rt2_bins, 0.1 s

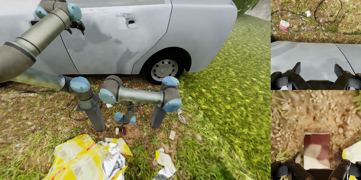R -65 84 51, 0 0 -100, -100 -8 0, 88. L 377 376 900, 45 0 -89, 0 100 0, 88. Camera -562 -7 1248, 67 -7 -74, -7 -100 3

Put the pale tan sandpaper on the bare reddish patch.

0 128 128 132 128 128 128 0 128 128 128 128 128 128 0
